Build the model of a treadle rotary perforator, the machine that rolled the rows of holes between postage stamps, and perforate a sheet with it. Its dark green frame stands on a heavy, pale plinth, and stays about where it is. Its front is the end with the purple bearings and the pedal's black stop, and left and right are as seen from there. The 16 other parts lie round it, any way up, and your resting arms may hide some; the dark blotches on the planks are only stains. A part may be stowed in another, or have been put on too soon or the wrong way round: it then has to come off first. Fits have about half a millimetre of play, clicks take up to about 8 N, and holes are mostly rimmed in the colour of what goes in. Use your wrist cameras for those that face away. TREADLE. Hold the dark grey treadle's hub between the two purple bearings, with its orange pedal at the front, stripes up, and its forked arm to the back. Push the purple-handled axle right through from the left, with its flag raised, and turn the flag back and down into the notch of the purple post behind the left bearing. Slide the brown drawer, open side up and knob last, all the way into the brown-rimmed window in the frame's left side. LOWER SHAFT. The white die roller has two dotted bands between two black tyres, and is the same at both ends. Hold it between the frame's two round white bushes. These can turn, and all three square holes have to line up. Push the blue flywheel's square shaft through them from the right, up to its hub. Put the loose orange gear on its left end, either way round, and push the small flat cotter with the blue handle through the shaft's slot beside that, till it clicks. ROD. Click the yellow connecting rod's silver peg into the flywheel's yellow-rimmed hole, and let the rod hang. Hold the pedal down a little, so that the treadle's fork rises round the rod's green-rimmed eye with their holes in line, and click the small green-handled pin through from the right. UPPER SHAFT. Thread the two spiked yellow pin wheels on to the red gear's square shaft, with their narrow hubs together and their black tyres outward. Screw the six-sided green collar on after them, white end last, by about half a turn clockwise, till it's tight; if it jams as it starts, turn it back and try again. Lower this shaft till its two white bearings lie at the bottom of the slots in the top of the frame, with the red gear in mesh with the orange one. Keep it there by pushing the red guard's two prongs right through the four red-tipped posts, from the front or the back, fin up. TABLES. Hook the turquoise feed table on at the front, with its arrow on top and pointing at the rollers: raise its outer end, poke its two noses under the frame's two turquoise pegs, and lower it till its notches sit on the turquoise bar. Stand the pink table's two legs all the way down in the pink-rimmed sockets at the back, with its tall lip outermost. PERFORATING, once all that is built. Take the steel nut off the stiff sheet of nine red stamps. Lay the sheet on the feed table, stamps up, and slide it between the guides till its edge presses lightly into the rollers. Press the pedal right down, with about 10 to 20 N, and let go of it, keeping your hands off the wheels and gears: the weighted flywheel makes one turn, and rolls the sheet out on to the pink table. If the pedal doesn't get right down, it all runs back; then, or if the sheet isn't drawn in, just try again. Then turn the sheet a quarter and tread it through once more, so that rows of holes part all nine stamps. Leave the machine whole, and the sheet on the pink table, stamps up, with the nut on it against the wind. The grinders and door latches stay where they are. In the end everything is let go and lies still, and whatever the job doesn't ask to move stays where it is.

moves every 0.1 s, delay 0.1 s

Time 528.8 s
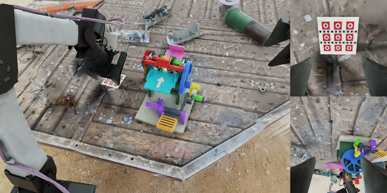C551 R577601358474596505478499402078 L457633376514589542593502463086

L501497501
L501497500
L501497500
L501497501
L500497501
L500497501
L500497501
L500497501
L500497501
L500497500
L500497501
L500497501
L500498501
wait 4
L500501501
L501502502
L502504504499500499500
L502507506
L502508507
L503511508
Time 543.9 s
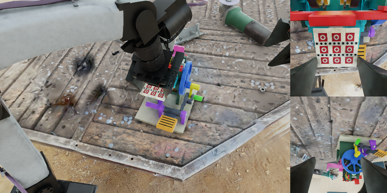C551 R577601358474596505478499402078 L499606339513593536593502463069

L502499504
L503499505
L503499506
L503499507
L503499508
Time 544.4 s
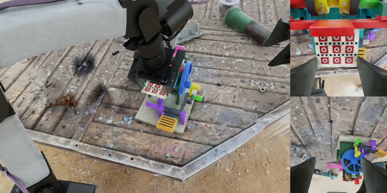C551 R577601358474596505478499402078 L500606341513593536593502463069

L503499507
L503499507
L503498507501500499490
L503498506
L504498507
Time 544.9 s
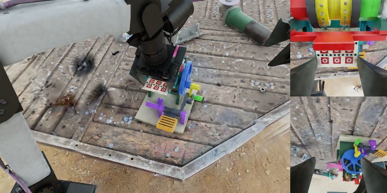C551 R577601358474596505478499402078 L501607344513592536593502463069

L505498509
L504498508501500499504
L503498506
L503498506501500499490
L504498506
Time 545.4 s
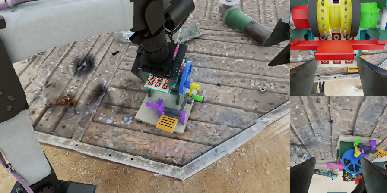C551 R577601358474596505478499402078 L502607346513592536593502463069

L503498506
L503498505501500499504
L503497505
L503497505502500499490
L503497504
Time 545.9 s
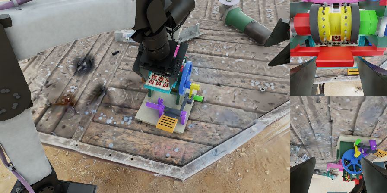C551 R577601358474596505478499402078 L503607348513592536593502463069

L503497504
L503498504501500499504
L503498504
L502498503501500499490
L502498502
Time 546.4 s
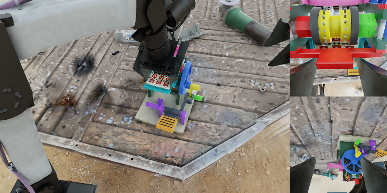C551 R577601358474596505478499402078 L503607349513592537593502462069

L502498502
L502498502501500499504
L502498502
L502499501501500499490
hold
